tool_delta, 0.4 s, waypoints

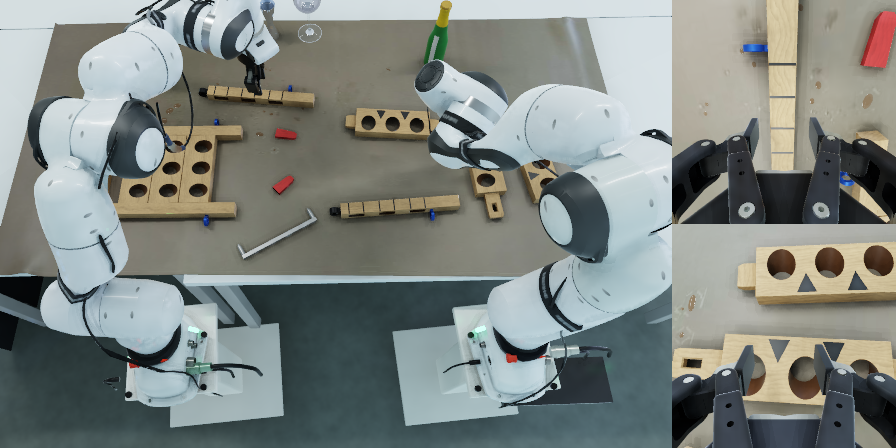R 364 1078 685, 58 81 11, 15 3 -99, 54. L -221 1089 866, 0 100 0, -10 0 -99, 52. Camera 1160, -1 92 39, 100 2 0

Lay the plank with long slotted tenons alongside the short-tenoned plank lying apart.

R456493532494499504501 L500500500500500500501
